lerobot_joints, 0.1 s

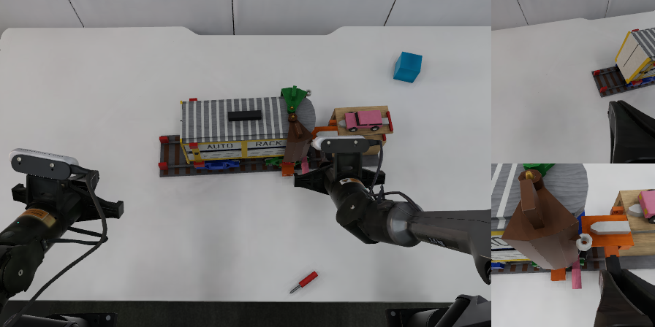R joints 42 97 -30 74 -30 -40, 310 -163 112, 69 3 -73, 2 -100 -2, 14. L joints -9 46 -20 -7 18 8, 244 259 233, 75 -15 -65, -19 -98 0, 0. Camera 11 5 845, 38 0 -92, -2 -100 -1
{"right_j1.pos": 42.3, "right_j2.pos": 96.9, "right_j3.pos": -29.7, "right_j4.pos": 73.6, "right_j5.pos": -30.1, "right_j6.pos": -39.9, "right_grip.pos": 14, "left_j1.pos": -9.1, "left_j2.pos": 46.3, "left_j3.pos": -20.5, "left_j4.pos": -7.4, "left_j5.pos": 18.4, "left_j6.pos": 8.4, "left_grip.pos": 0}

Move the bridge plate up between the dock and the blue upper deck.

{"right_j1.pos": 41.4, "right_j2.pos": 97.6, "right_j3.pos": -30.7, "right_j4.pos": 73.2, "right_j5.pos": -29.6, "right_j6.pos": -40.3, "right_grip.pos": 0, "left_j1.pos": -9.1, "left_j2.pos": 46.3, "left_j3.pos": -20.5, "left_j4.pos": -7.4, "left_j5.pos": 18.4, "left_j6.pos": 8.4, "left_grip.pos": 0}
